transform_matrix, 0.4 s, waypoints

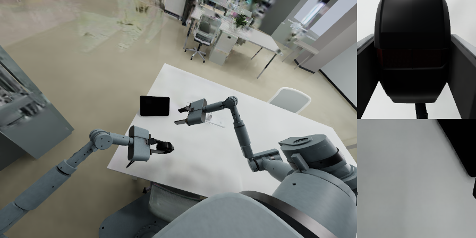R 548 -395 213, 45 43 -78, 72 -69 4, 88. L 430 -218 170, -28 -78 -55, -94 35 -1, 45. Base. Head -34 60. Camera 254 -29 803, 38 -48 -79, -49 -83 27
right matrix: 0.527 0.719 0.453 0.548 0.579 -0.694 0.428 -0.395 0.622 0.037 -0.782 0.213; gripper: 0.088
left matrix: -0.196 -0.939 -0.284 0.430 -0.516 0.345 -0.784 -0.218 0.834 -0.007 -0.552 0.170; gripper: 0.045
base: 0.000 0.000 0.000
head: -0.592 1.046

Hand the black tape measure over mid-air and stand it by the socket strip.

right matrix: 0.288 0.936 0.202 0.411 0.764 -0.352 0.541 -0.284 0.577 -0.002 -0.816 0.215; gripper: 0.087
left gripper: 0.034
head: -0.592 1.044
